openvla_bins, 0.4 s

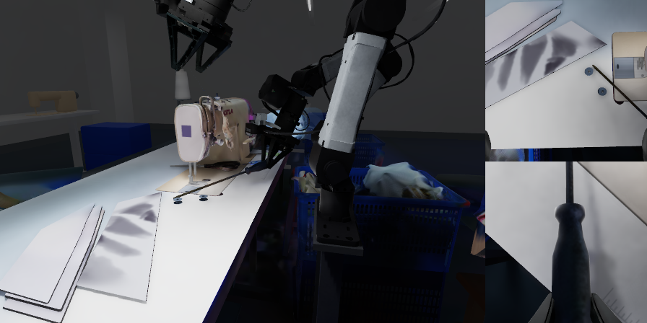R 68 1 798, -42 90 6, -48 -28 83, 23. L -96 -180 532, -44 83 33, 26 -24 94, 98. Camera 265, 0 -97 -25

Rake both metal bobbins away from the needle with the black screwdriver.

125 124 128 126 131 132 0 128 128 128 128 128 128 255
